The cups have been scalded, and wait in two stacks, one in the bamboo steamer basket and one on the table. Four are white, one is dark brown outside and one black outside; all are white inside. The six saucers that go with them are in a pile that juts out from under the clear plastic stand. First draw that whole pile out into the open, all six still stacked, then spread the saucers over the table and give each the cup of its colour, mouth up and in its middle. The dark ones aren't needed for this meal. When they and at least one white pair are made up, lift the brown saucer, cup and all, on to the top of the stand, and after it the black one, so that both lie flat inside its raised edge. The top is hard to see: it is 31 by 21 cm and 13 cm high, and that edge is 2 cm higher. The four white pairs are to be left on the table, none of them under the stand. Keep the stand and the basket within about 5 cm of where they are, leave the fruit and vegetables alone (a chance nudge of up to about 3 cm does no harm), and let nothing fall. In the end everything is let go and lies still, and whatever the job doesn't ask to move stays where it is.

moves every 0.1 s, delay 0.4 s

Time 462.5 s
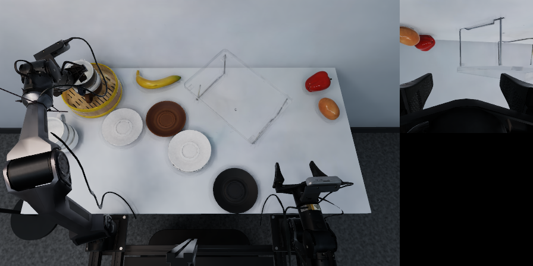C569 R572686298499531595400504497100 L395675367484588545414510450061

L484503505496504504500
L485503504496504504500
L485503504496504504500
L485503504496504504500
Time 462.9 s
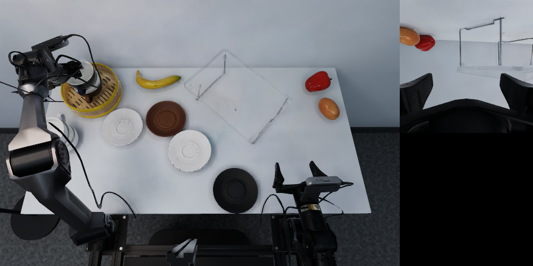C569 R572686298499531595400504497100 L390675370483589542410503457061

L486503503496502503500
L489503501497501502500
L490503499
L491503499
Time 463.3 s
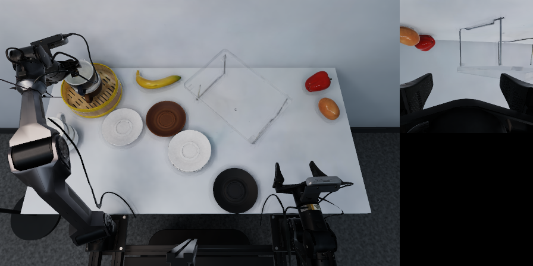C569 R572686298499531595400504497100 L388675371483590540408500462061

L491503499
L492503500
L493503499
L495502499
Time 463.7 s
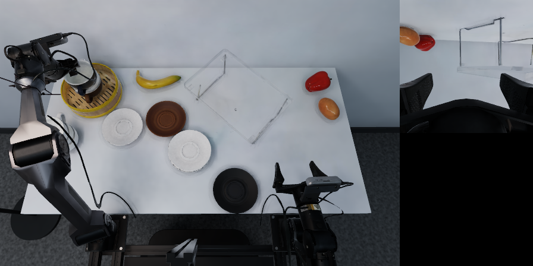C569 R572686298499531595400504497100 L387675372483591539407499463061

L498501500
hold
hold
hold
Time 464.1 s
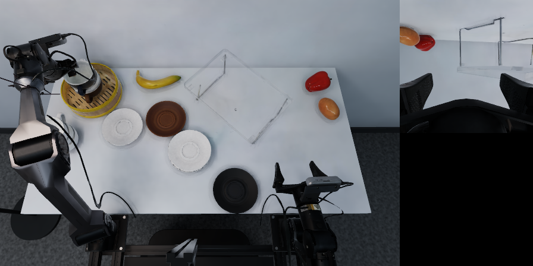C569 R572686298499531595400504497100 L385676372482591538407498463061

hold
L499504503500500501473
L498510506500500502473
L498514508500501501486
L498515509
L500514509
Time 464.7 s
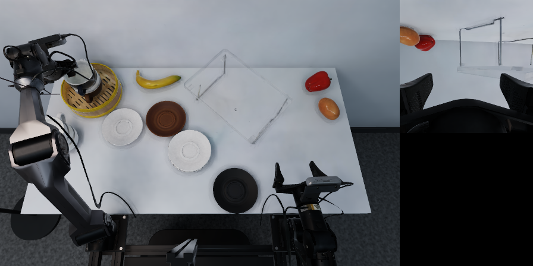C569 R572686298499531595400504497100 L385676372482591538407497463049

L501510507
L501508506
L502507505
L501508506
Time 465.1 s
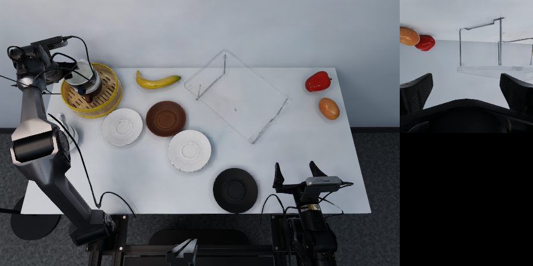C569 R572686298499531595400504497100 L383681373481591537407496463035

L501509506
L501510506
L502507505
L502504503
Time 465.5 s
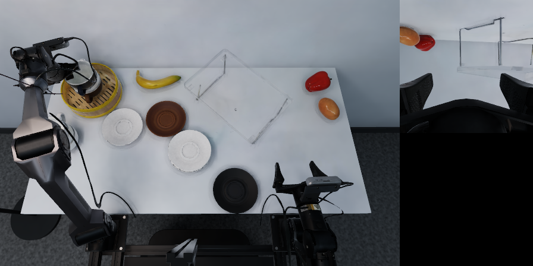C569 R572686298499531595400504497100 L383683375481591537407496463035

L503502502
L503501502
L503501502
L503502502
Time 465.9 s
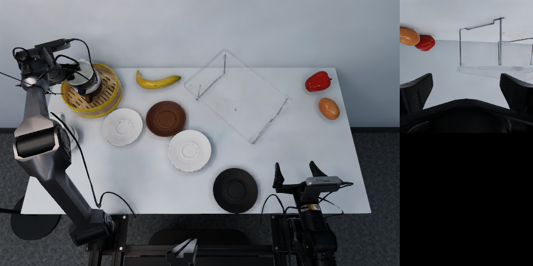C569 R572686298499531595400504497100 L382685375481591537407496463035

L503501501
L502502501
hold
hold
hold
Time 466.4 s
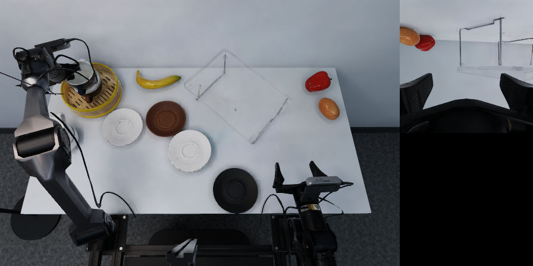C569 R572686298499531595400504497100 L382685376481591537407496463035

L501500500501501499465
L502500500501501499465
L502499500501500499481
L502498500500500499494
L501493500500500499494
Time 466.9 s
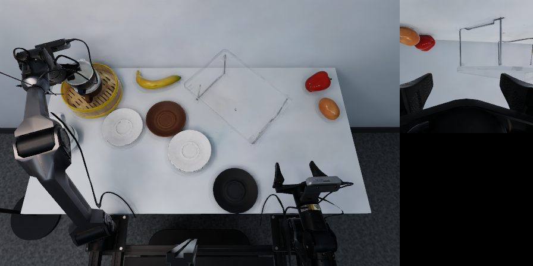C569 R572686298499531595400504497100 L382686376481591538407496463020

L501489499500500499494
L502479499
L502469500
L501458501505500501494
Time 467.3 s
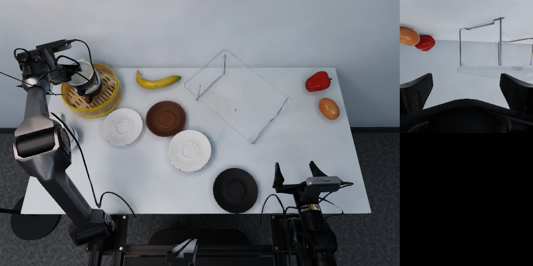C569 R572686298499531595400504497100 L383686376481591538407496464008

L500451502509499502494
L499461502508499502494
L499469502507499502494
L498477502506499501494
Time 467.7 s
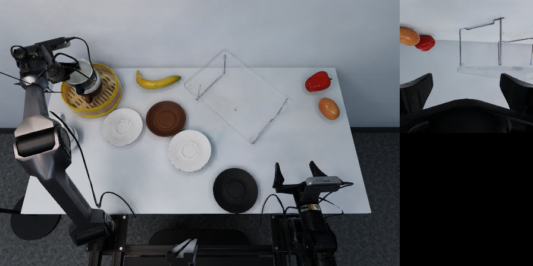C569 R572686298499531595400504497100 L383681375483592536406496465008

L498481502505499501494
L498481502505499501494
L498482502504499501494
L498484501504499501494
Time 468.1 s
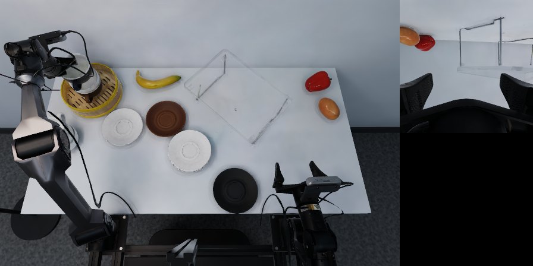C569 R572686298499531595400504497100 L384676375482590539406496465008

L498488501503499500494
L498494500
L498499500
hold
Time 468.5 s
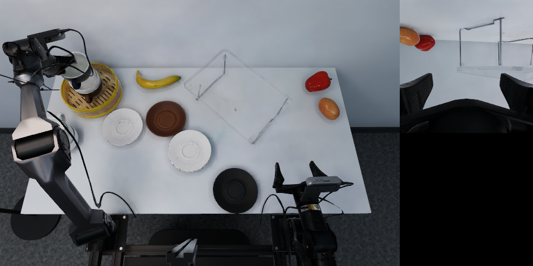C569 R572686298499531595400504497100 L384673376481589541406496465008

hold
hold
L511503495499502502494
L521505489498504503494
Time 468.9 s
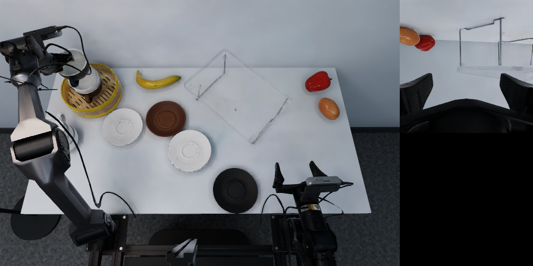C569 R572686298499531595400504497100 L383671376481589542407497464008

L531507484499507503494
L538507484500511503494
L539508483500512502494
L527506490500510502494
L529506490501511502494
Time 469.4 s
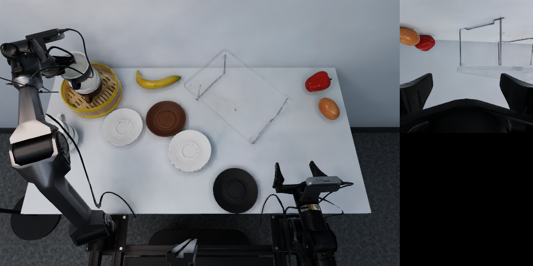C569 R572686298499531595400504497100 L388672372482589541406496466008

L534507488501512501494
L539508484501514501494
L531507489500511500494
L531507489500512500494
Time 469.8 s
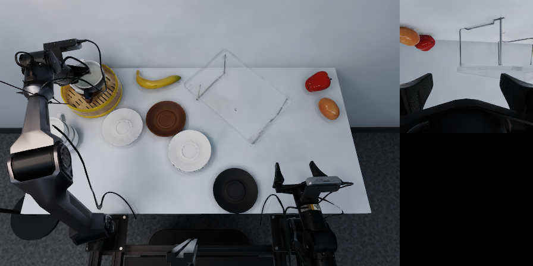C569 R572686298499531595400504497100 L398674367485589543403495476008

L534507487500513500494
L539509483500515501494
L531507488500512501494
L531508487501512500494
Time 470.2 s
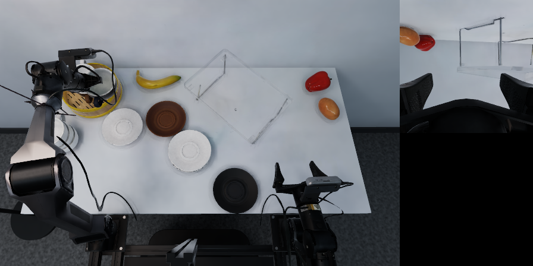C569 R572686298499531595400504497100 L408675361491589544401496488008

L534508486501514500494
L539510482500516500494
L530508488500513500494
L530508487500513500494
